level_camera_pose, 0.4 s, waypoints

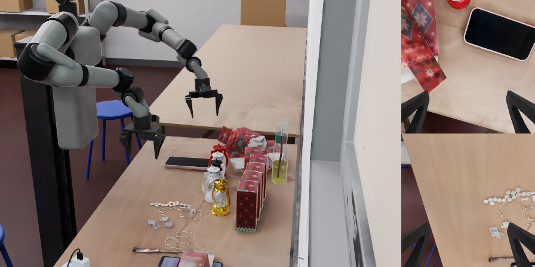R -183 695 1576, -2 100 -1, 97 1 -25, 89. L 16 679 1909, 7 97 -23, -99 5 -11, 89. Camera 850, 0 37 93, 100 0 0
R454674644498600499597501475089 L504670727507597477401505489089

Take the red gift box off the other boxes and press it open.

L535670717527585454412501452089
